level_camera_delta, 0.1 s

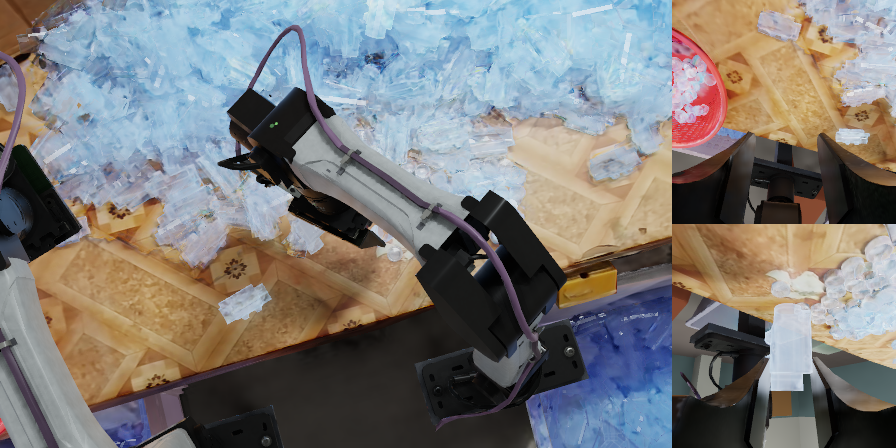R 54 960 171, 29 95 -12, 48 -4 88, 32. L -315 836 138, -21 94 27, 84 3 55, 51. Camera 1058, 0 98 18, 100 0 0

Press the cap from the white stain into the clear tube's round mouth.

R518507488490500489490 L500493503504500500500
